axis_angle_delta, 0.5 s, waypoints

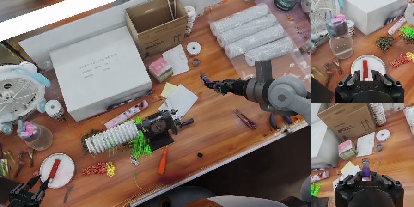R 424 -280 88, 61 34 -71, 2 -91 -42, 21. L 350 348 68, 54 -45 -71, -64 -77 0, 30. Camera 118 60 1018, 32 -14 -94, -40 -92 0

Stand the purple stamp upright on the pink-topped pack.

right position: 4.0 2.5 2.2; rotation: 0.70 0.49 -0.52 34.2; gripper: 0.0
left position: 0.0 0.0 0.0; gripper: 3.0
